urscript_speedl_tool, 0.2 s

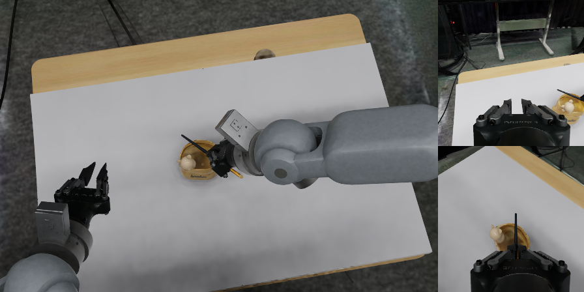R -20 1036 346, -41 86 29, 58 0 81, 5. L -218 948 291, 9 60 79, 100 -2 -10, 19. Camera 1137, 0 94 33, 100 0 0

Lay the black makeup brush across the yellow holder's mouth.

speedl(in_tool([0.004, 0.001, 0.022, 0.00, 0.00, 0.00]), a=5) # right
rq_move(255) # right
speedl(in_tool([0.000, 0.000, 0.000, 0.00, 0.00, 0.00]), a=5) # left
rq_move(206) # left
